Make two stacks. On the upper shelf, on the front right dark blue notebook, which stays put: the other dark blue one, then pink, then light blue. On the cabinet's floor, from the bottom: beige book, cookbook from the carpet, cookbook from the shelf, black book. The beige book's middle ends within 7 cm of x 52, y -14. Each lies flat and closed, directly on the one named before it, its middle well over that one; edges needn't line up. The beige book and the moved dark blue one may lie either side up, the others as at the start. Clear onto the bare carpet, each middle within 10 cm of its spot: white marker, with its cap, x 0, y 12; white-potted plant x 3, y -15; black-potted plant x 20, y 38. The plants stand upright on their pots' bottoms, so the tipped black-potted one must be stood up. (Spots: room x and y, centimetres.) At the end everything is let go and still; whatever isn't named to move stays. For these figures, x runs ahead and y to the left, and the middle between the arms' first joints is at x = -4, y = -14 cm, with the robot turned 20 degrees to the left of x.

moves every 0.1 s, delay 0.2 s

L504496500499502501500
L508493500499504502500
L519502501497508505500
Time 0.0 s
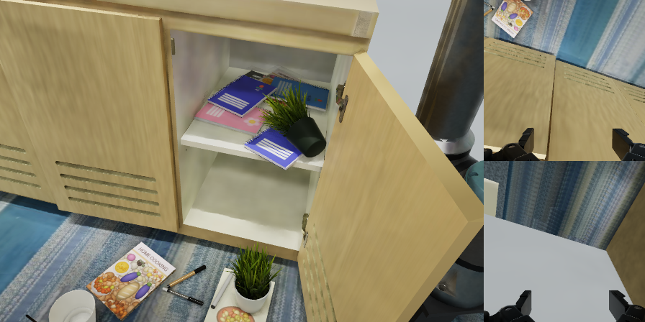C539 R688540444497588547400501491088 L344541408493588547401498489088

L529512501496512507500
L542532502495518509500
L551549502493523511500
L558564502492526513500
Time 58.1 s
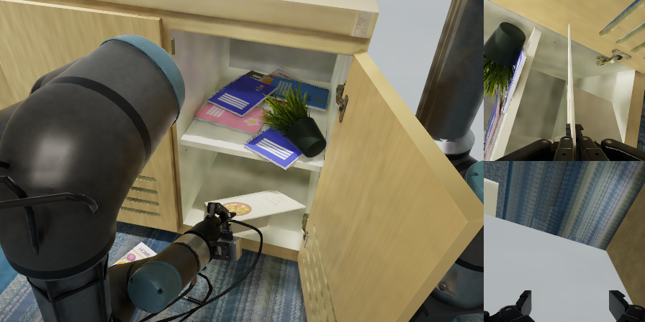C539 R688540444497588547400501491088 L502660389542536583513589456003

L509522562514519500497
L507516554511513500497
L506512546508509500497
L504507532505505500497
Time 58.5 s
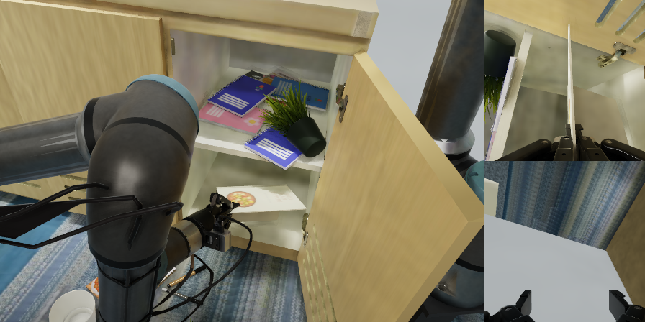C539 R688540444497588547400501491088 L505666403557528578504593464003

L502504521502503500497
L501502511
L501501506
L500500503
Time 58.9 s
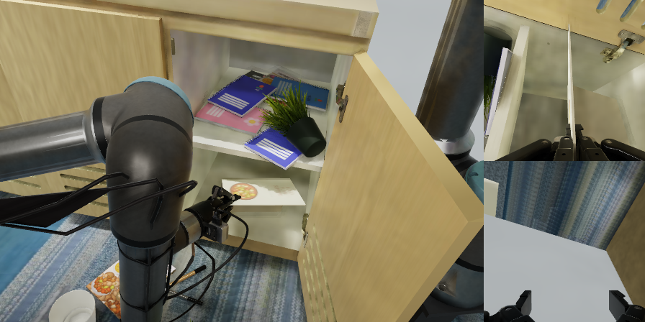C539 R688540444497588547400501491088 L506668412561524576502595469003

hold
hold
hold
hold
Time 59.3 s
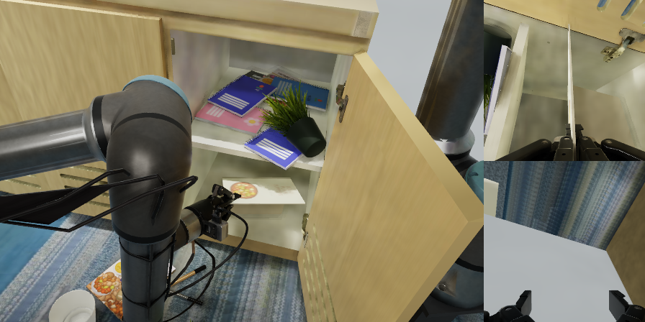C539 R688540444497588547400501491088 L506669413561524575501595469003

hold
L500503493
L500506487
L500511490501501499497
L499514495
L498515504
L499515511
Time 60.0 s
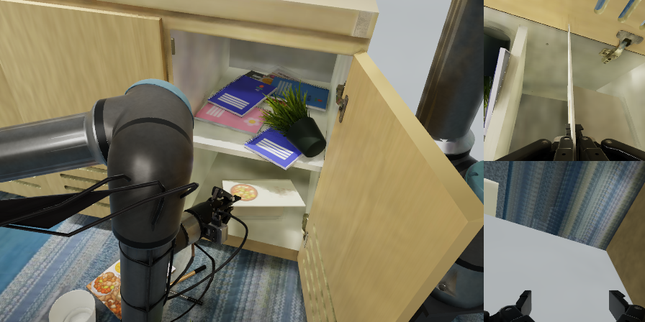C539 R688540444497588547400501491088 L506670411562523575502595469003

L498512519
L498509525
L498509535
L497510543
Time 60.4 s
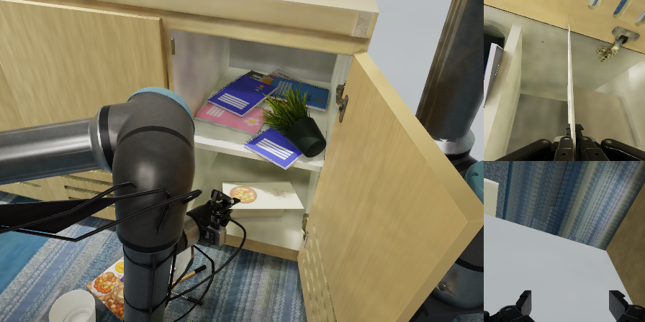C539 R688540444497588547400501491088 L506673413562523575502595469003

L497516554
L496521562499500501497
L496531565
L496538567498500501497
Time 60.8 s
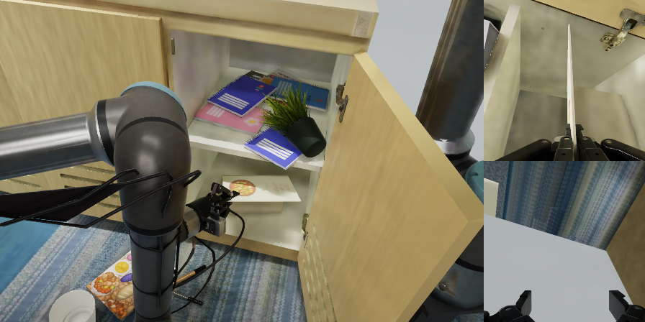C539 R688540444497588547400501491088 L505675423562522575503595470003

L496548563
L496556559497501501500
L496562552497501501495
L496565546497501501495
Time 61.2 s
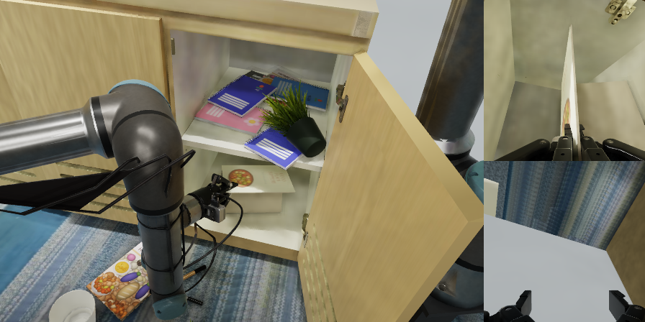C539 R688540444497588547400501491088 L504684441562523575503595468006

L496561538497500500500
L497559530
L498552521
L498546514497500500497
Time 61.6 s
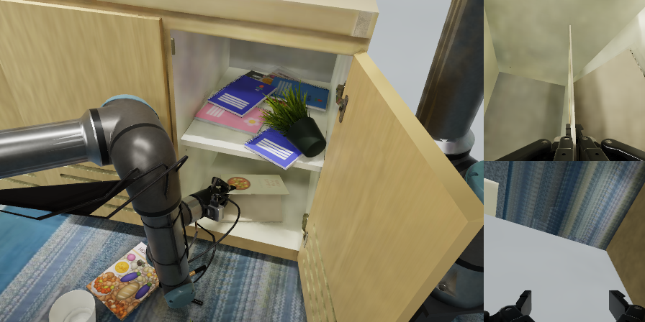C539 R688540444497588547400501491088 L504698451563525574502594466003

L499536509
L499529505
L500519503
L500512502
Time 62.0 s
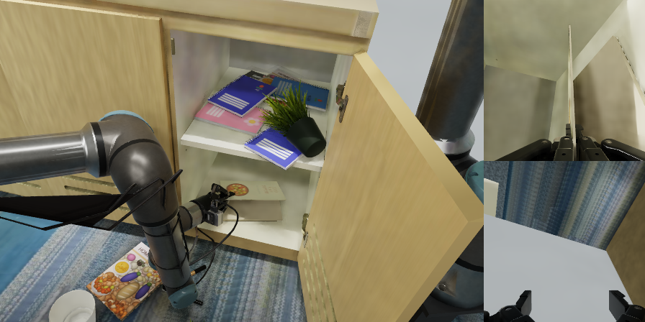C539 R688540444497588547400501491088 L503709455563526573502594465003

L500507501
L500504500
L500503500
hold
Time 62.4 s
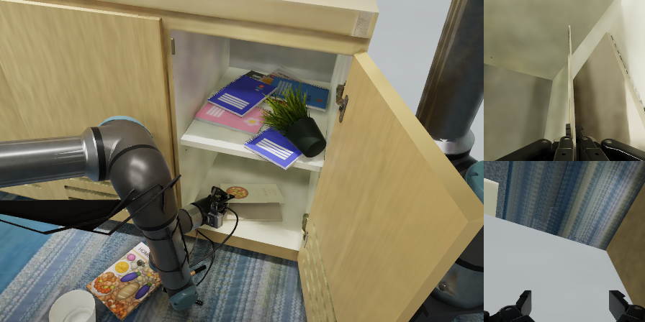C539 R688540444497588547400501491088 L503712455563527573502593464003

hold
hold
hold
hold
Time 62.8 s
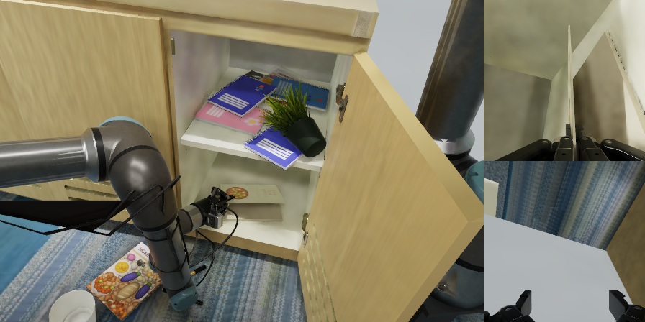C539 R688540444497588547400501491088 L503713455563527573502593464003

L500499500500500500523
L500499500500500500523
L500499500500500500523
L500499500500500500523
L500499500500500500516
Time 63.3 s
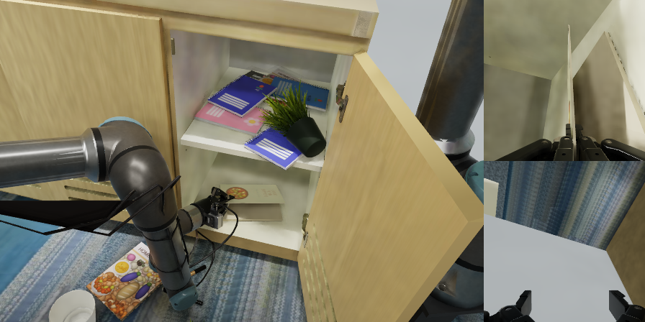C539 R688540444497588547400501491088 L503713455563527573502593464007

hold
hold
hold
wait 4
L495499494
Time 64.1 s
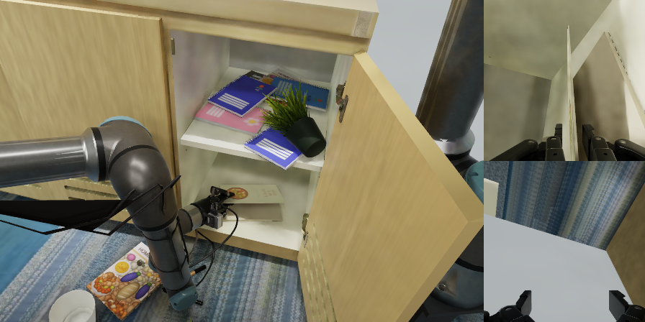C539 R688540444497588547400501491088 L503713455563527573502593464026

L491498489
L483495480
L477493472
L473489468
L471486466
L475483472500500501500
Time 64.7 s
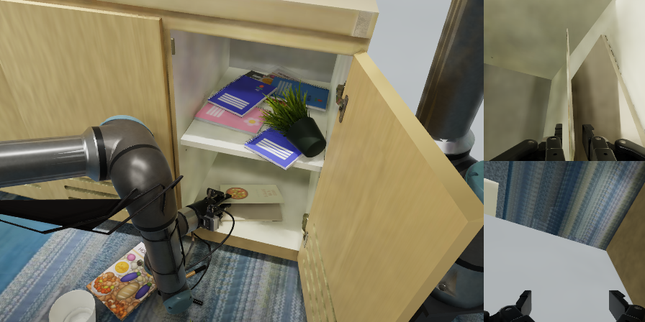C539 R688540444497588547400501491088 L500712451563527573502593464026

L479481479499500502500
L487477490499501504500
L493475500498501506500
L501478509497502508500
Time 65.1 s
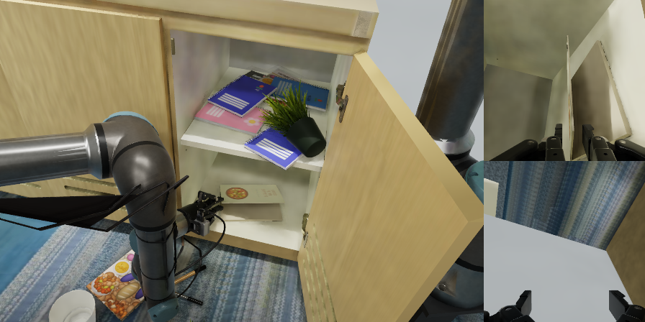C539 R688540444497588547400501491088 L494708444562528573501593463026

L508483515497502510500
L517493522496503511500
L525501526496503512500
L527509525496504513500
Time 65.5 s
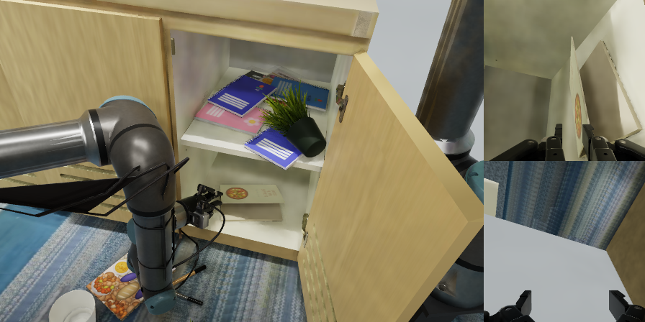C539 R688540444497588547400501491088 L494702446561534571494592461026

L528514522495504513500
L523518512495504513500
L517521503495504513500
L512529495494504516500
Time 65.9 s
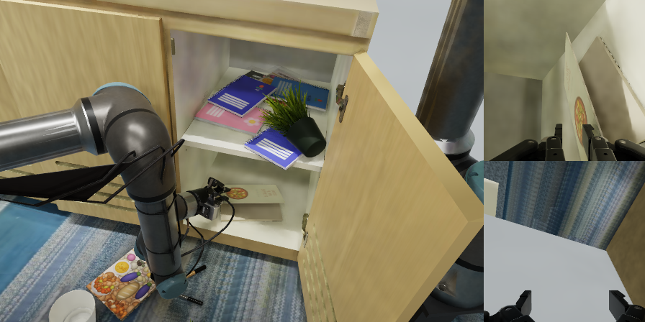C539 R688540444497588547400501491088 L500704452560543568483589458026

L509536490494505519500
L507538490494505518500
L505538491495504516500
L503532493496503512500
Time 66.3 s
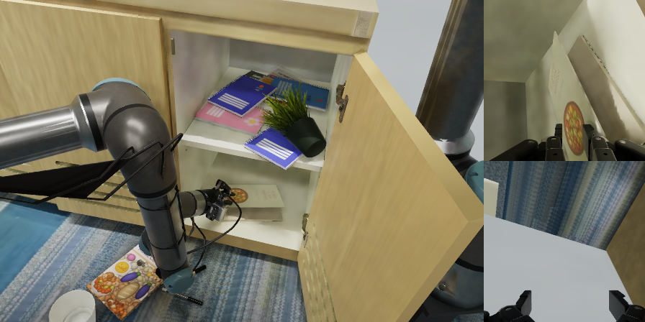C539 R688540444497588547400501491088 L503710451556552564472585455026

L502526495497502508500
L501519496498502505500
L500514497499501503500
L500509498
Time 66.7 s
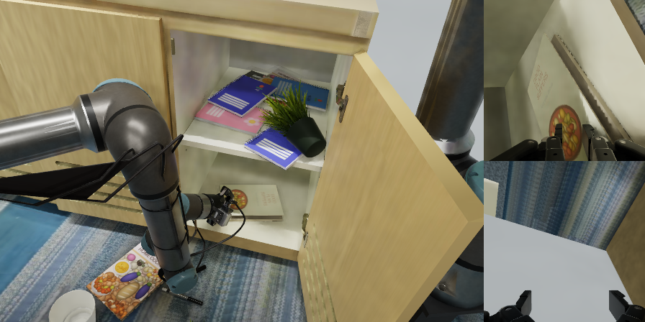C539 R688540444497588547400501491088 L504717450552560561462580453026

L499506499
L499504499
L499504499
L499503499
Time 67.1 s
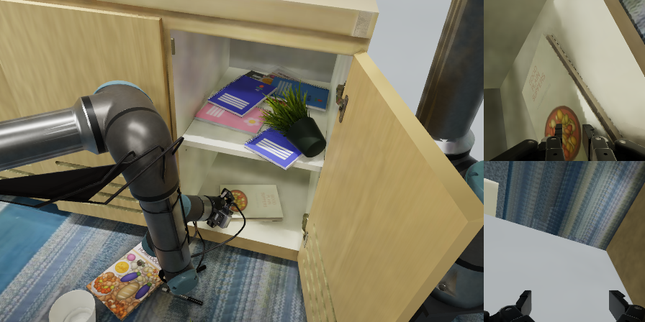C539 R688540444497588547400501491088 L504719449551561560461579453026

L499502499
hold
hold
hold
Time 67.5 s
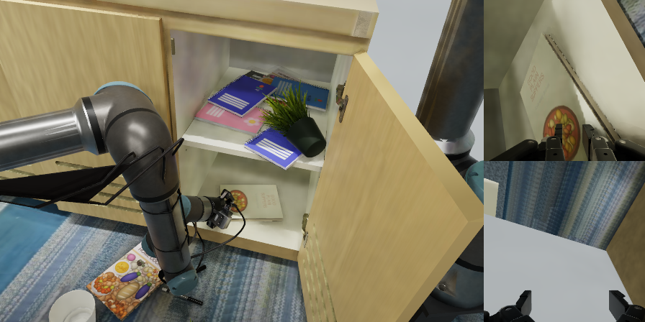C539 R688540444497588547400501491088 L504720449551562560460579453026

hold
L493491493499497500500
L487482485499495501500
L477481472498485501500
L469482462497477502500
L462494453495468502500
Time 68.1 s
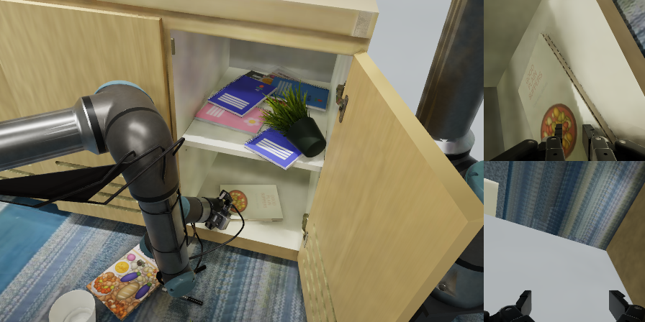C539 R688540444497588547400501491088 L502719447549563561461578451026

L457504448494462503500
L454512445494459502500
L453516443494456502500
L451518441495455501500
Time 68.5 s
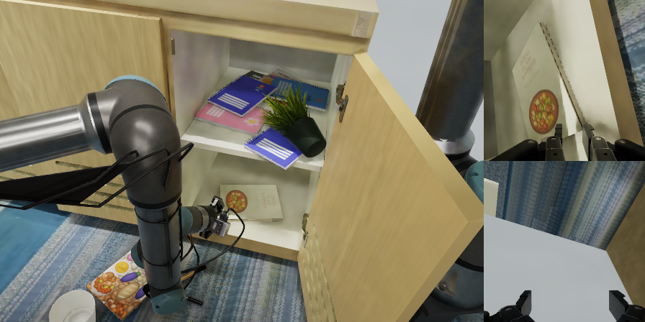C539 R688540444497588547400501491088 L494718437532567567471575440026

L450519439495455501500
L449519437496454500500
L448519435497454500500
L447518433498454499500
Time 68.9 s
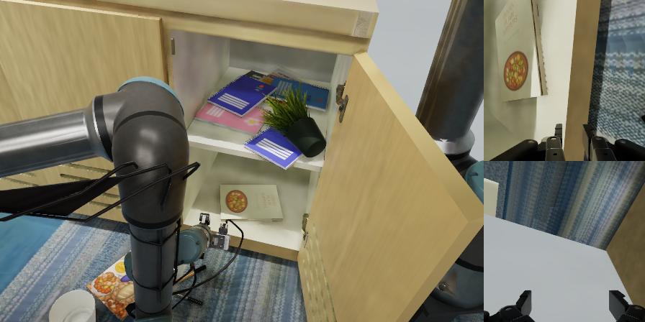C539 R688540444497588547400501491088 L482724422505571570495570429026

L447517432499454499500
L448515430499453499500
L449514428499453499500
L449517432499454499500
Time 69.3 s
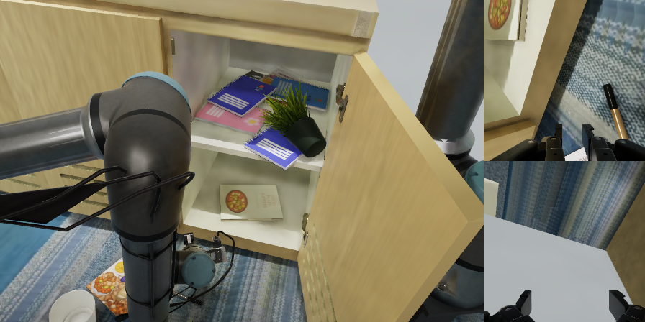C539 R688540444497588547400501491088 L469729406479573565522568430026

L448520436500456500500
L450527451500463500500
L453534465500470500500
L459536481500479500500
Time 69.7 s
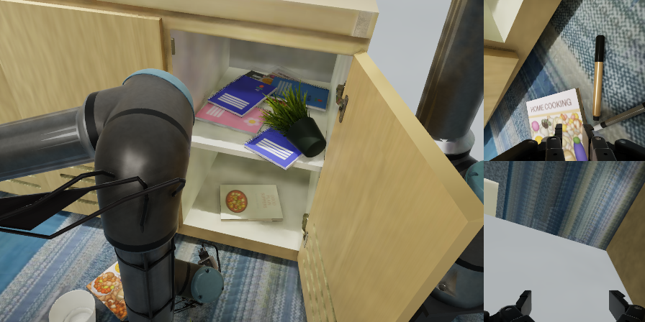C539 R688540444497588547400501491088 L456734390457574551547567443026

L466537493500486500500
L477527499500492500500
L486518501500495499500
L493510501
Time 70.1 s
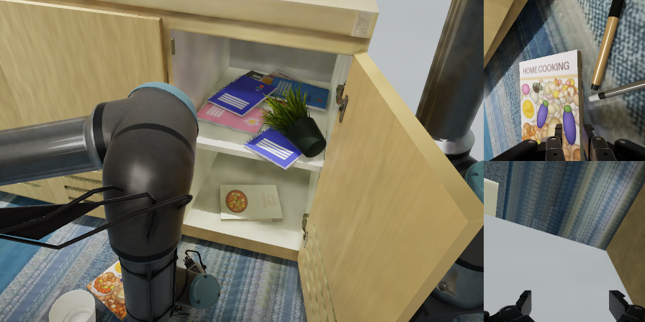C539 R688540444497588547400501491088 L445743384447574541558567454026

L497505501
L499503500
hold
hold
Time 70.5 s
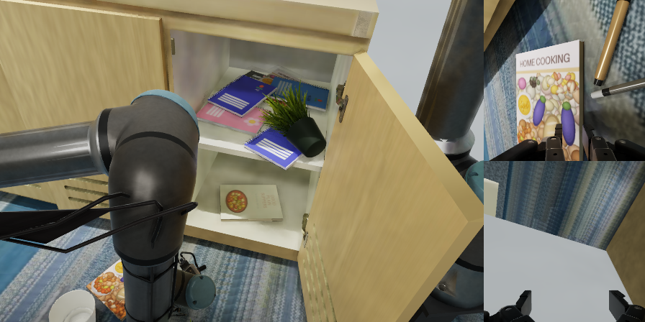C539 R688540444497588547400501491088 L443745384446574540559567455026

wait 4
L499504503
L497508505
L495512506
L495514506
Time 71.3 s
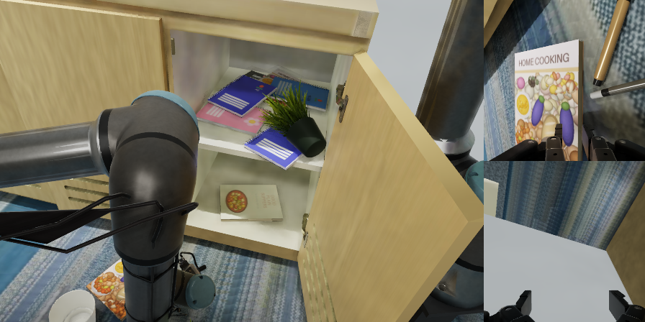C539 R688540444497588547400501491088 L443746384447575540560567456026

L496511505
L497508503
L498505502
L499502501
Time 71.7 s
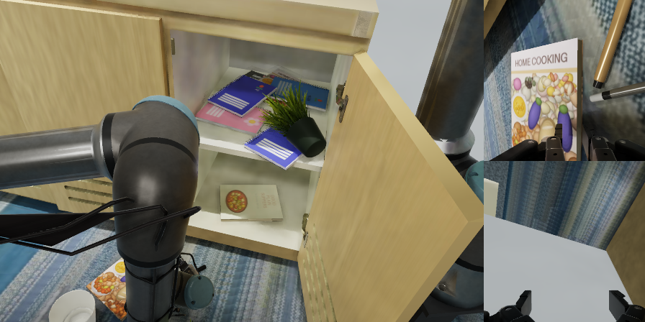C539 R688540444497588547400501491088 L442749385447575540560567456026

hold
hold
hold
hold
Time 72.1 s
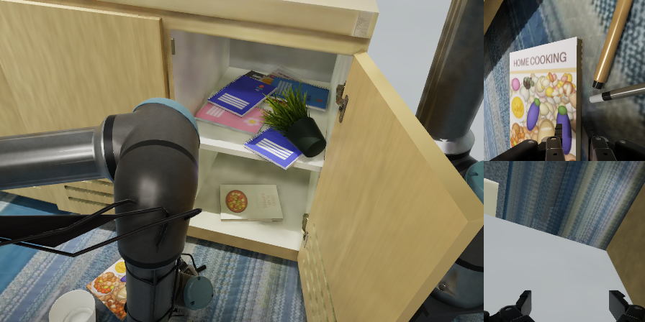C539 R688540444497588547400501491088 L442749386447575540560567455026

L499500501
L497501502
L496501503
L495501504
L494500504
L493500504
L494499503
L495499503
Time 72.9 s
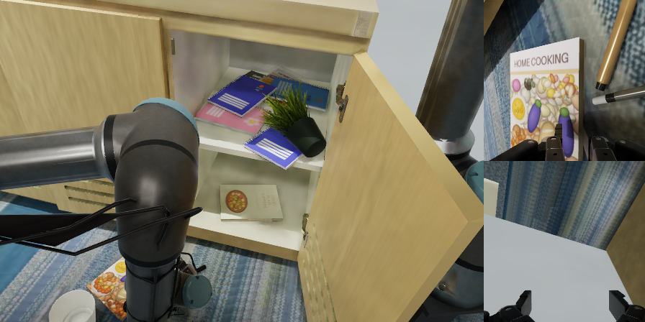C539 R688540444497588547400501491088 L441750387447575540560567455026

L496498502
L496498502
L496497502
L496497502
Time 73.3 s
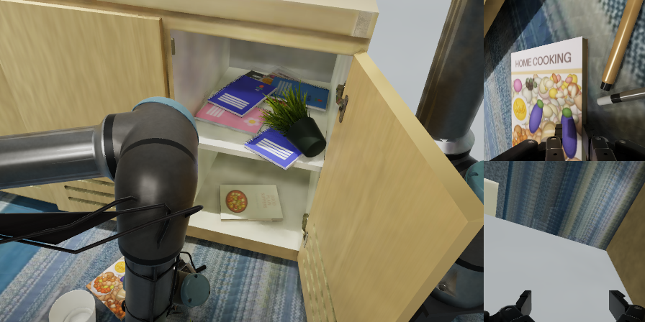C539 R688540444497588547400501491088 L440750387447575540560567455026

L497496502
L498496502
L498496502
L498496502
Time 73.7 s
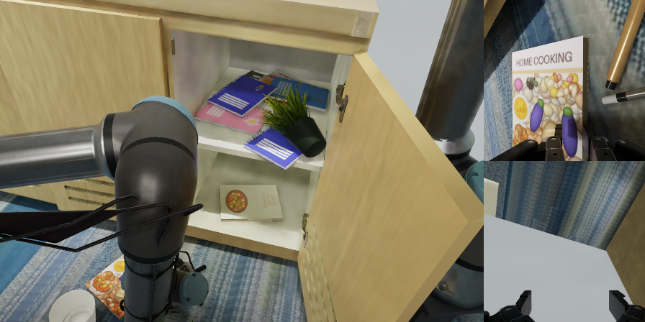C539 R688540444497588547400501491088 L439749388446574540560567455026

L498496502
L498496502
L498496502
L499496502
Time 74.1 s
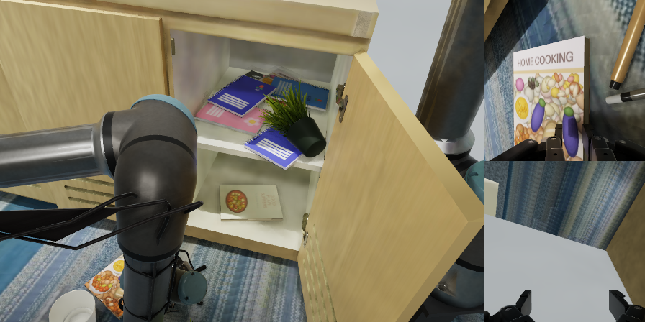C539 R688540444497588547400501491088 L438749388446574540560567455026

L499496502
L499496502
L498496502
L498496502
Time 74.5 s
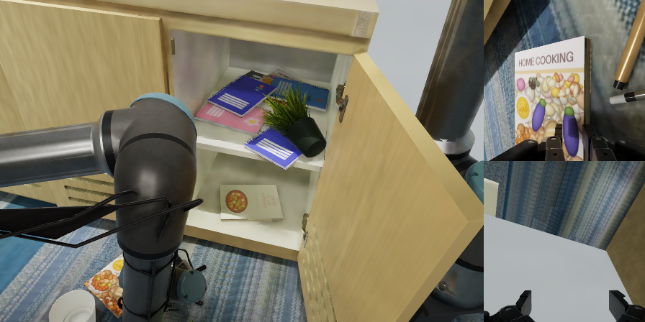C539 R688540444497588547400501491088 L438748389446574540560567455026

L499497502
L499497501
L502498499
L505499497
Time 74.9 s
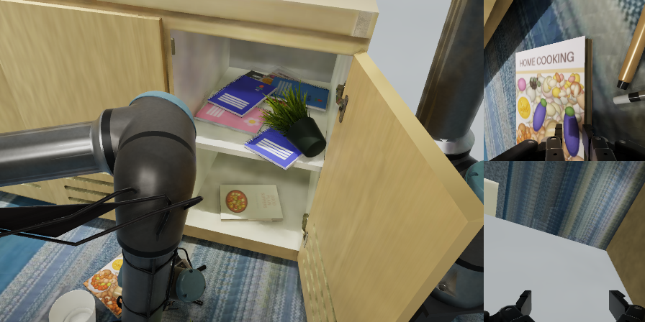C539 R688540444497588547400501491088 L437747389446574540560567455026

L506503497
L505506497
L505506498
L500506499
L498505501
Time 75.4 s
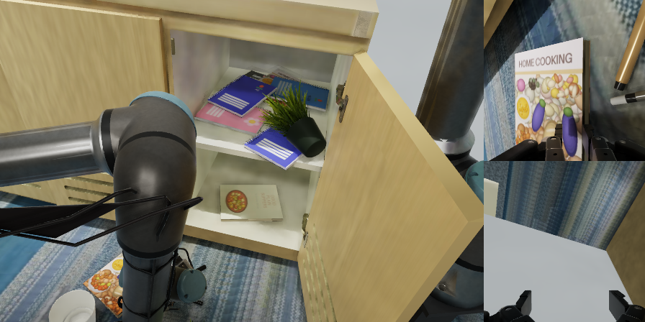C539 R688540444497588547400501491088 L438748389447575540560567455026

L496502502
L496501503
L495498503
L495497503
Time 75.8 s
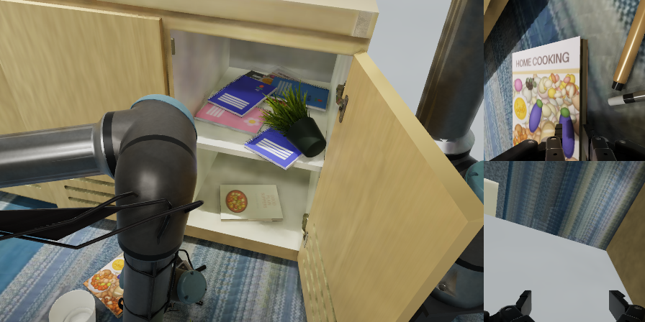C539 R688540444497588547400501491088 L438749389447575540560567455026

L494494503
L495491503
L496488503
L498485503
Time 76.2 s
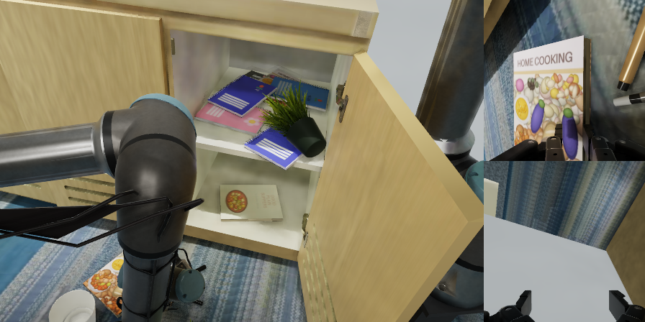C539 R688540444497588547400501491088 L437749390446574540560567455026

L499487502
L500490501
L500493501
L500496500
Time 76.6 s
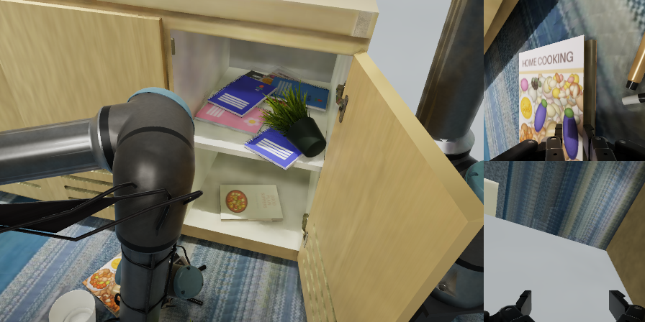C539 R688540444497588547400501491088 L436746390446574540560567455026

L501497500
L501498500
hold
hold
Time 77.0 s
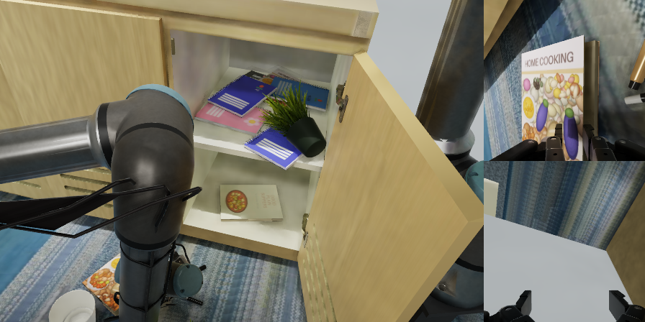C539 R688540444497588547400501491088 L436745391446574540560567455026

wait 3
L503501497501501501500
L506501495501501502500
L506504495502501503500
L505507496502501503500
L502510498503500503500
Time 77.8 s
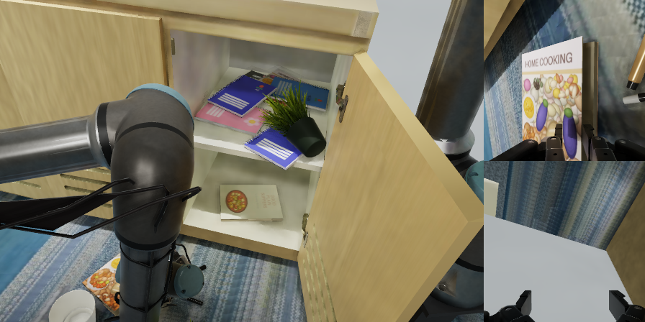C539 R688540444497588547400501491088 L436744390446574540559567456026

L501512499503500503500
L498509501503500503500
L495506503503500504500
L493503505502500504500
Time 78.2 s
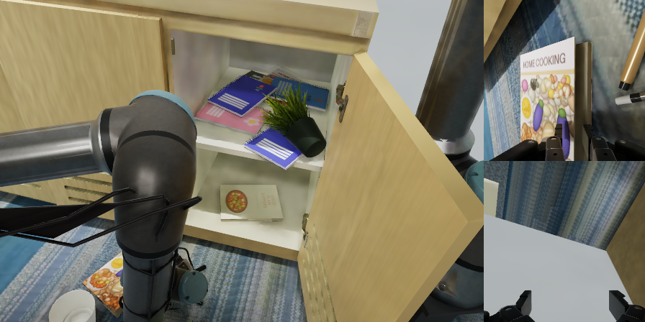C539 R688540444497588547400501491088 L437746389445572542557570457026

L491501506502500504500
L490500506502501504500
L490499507503501504500
L492495505503501504500
